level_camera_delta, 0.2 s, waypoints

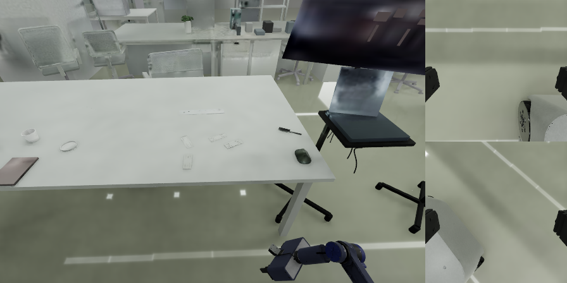R 209 841 293, -44 87 22, 68 16 72, 82. L -419 923 146, 1 90 43, 100 -3 3, 82. Base. Camera 742, 0 64 76, 100 1 0

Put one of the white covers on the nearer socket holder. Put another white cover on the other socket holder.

R456449528504467502500 L500500500500500500500 B500500500
